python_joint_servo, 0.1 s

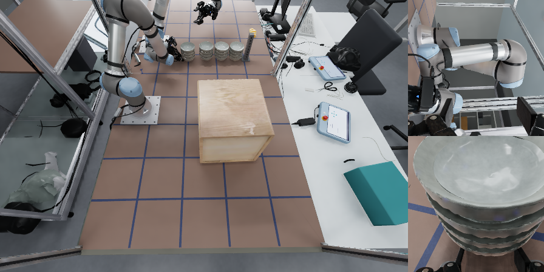R joints 155 -52 124 -195 -123 39, 262 161 25, 68 20 -71, 28 -96 0, 58. L joints -65 -119 -91 -158 62 93, 377 261 300, -60 -79 9, 6 7 100, 75. Camera 415 -1128 997, 2 48 -88, 100 -1 2
right.servo_j([2.700, -0.915, 2.157, -3.398, -2.142, 0.677])
right.gripper.move(0.058)
left.servo_j([-1.141, -2.069, -1.586, -2.749, 1.086, 1.624])
left.gripper.move(0.075)

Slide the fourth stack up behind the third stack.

right.servo_j([2.664, -0.897, 2.121, -3.400, -2.121, 0.640])
